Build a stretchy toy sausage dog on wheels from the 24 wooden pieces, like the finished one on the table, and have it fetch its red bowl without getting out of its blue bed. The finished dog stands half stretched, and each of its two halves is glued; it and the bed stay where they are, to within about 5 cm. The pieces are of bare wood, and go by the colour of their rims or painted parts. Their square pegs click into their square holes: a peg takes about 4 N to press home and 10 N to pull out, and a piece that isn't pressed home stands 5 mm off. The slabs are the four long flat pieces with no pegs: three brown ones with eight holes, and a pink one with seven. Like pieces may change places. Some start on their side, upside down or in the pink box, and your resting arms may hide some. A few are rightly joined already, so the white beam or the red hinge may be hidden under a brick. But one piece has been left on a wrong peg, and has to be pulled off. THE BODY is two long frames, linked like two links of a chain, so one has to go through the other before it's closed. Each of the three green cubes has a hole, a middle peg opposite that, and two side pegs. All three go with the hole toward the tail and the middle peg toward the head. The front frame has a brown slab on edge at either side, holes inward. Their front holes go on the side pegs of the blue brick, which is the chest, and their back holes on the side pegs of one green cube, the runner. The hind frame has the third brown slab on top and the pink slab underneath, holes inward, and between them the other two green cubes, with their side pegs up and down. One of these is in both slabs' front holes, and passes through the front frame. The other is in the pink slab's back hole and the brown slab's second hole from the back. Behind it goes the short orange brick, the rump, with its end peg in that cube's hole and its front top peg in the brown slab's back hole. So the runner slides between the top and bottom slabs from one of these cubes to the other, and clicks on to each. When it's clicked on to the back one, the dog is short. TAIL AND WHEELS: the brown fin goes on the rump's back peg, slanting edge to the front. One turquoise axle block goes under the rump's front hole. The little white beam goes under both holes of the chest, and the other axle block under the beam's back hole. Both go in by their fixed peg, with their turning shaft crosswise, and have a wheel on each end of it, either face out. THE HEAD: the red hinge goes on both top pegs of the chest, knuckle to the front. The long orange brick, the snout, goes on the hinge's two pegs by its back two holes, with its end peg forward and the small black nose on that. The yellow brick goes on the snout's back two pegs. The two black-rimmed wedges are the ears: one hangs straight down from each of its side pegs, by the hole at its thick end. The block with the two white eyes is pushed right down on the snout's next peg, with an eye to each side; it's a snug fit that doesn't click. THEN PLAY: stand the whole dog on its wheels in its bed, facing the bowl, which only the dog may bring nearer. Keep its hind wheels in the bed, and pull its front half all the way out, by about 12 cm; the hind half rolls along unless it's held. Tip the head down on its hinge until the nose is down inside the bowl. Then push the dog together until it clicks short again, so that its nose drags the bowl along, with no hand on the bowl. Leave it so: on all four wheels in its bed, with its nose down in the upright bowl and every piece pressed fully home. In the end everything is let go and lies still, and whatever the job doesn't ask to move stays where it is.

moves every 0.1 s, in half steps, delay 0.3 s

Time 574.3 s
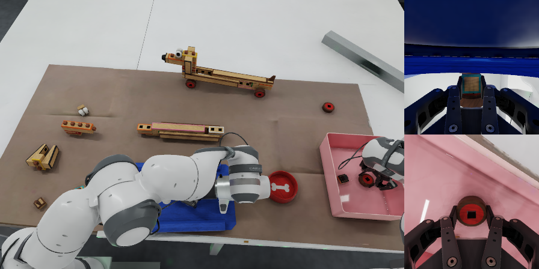C558 R665743344500600499542499409051e610610265 L472736330403524503497502400031e455648296

L500522504494502492490
L500522504493502490490
L500522504493502490490
L500522502493502490490
L500522502496502492490
L500522502496502492490
L500520502496500494490
L500520502496500494490
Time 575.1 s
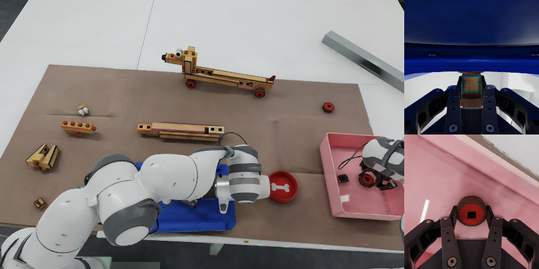C558 R665743344500600499542499409051e610610265 L472736330403525503497501400031e454648296

L500520502496500494490
L500520502496500494490
L500520502496500494490
L500520502496500494490
R500470500 L500492502496500494490
R500440500 L500464502496500494490
R486400499500496502490 L498442506503494486490
R470368500500492504490 L495420512513486479490
R458364498502490504490 L487422521519482475490
R454374495502488504490 L481434525521478475490
R452390493500490502490 L478454527523478475490
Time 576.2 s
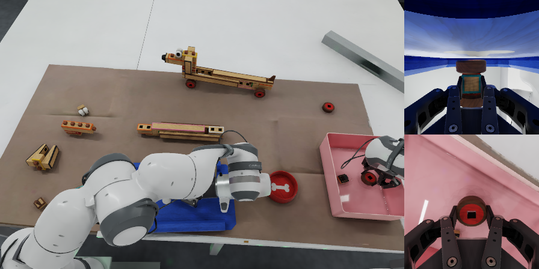C558 R665739344501600499543498410051e611609261 L473734330404527502498500400031e453647296

R467430492498492500490 L479476517517484483490
R459442492498492500490 L479484519517484485490
R450450493496492500490 L479486521519484485490
R435446492494490500490 L480484527523480483490
R419454491496488500490 L478480533523478481490
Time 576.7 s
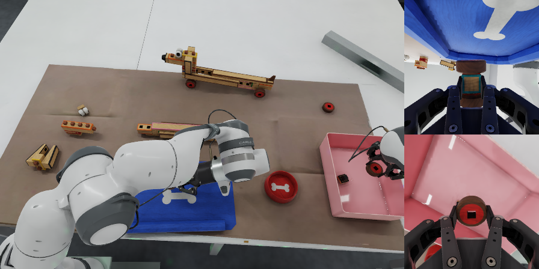C558 R657715344500600502550502413051e614609240 L471723335409542494511509401031e444636295

R411464489496488500490 L476478535523478479490
R403476488496488500490 L474478538523478479490
R427492486496492500490 L479482525519484483490
R421502487496490500490 L479484525519484485490
R417506485496490502490 L480488527519484483490
